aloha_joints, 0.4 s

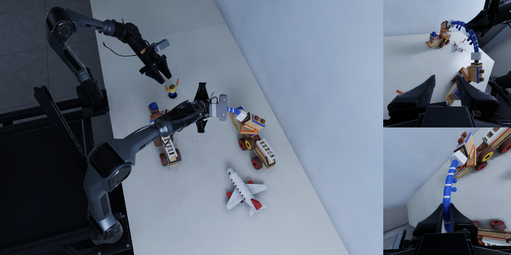R joints 30 102 -85 26 37 36, 413 -21 254, 48 55 -68, -22 -68 -70, 15. L joints 13 82 -40 -72 57 90, 302 191 208, 46 -71 -54, -63 -68 36, 49. Camera 180 -662 1129, 15 54 -83, 97 -26 0
[0.222, 1.430, -0.692, -1.262, 0.999, 1.576, 0.49, 0.518, 1.783, -1.485, 0.462, 0.638, 0.635, 0.15]

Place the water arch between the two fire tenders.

[0.222, 1.430, -0.692, -1.262, 0.999, 1.576, 0.50, 0.518, 1.781, -1.482, 0.466, 0.636, 0.632, 0.35]
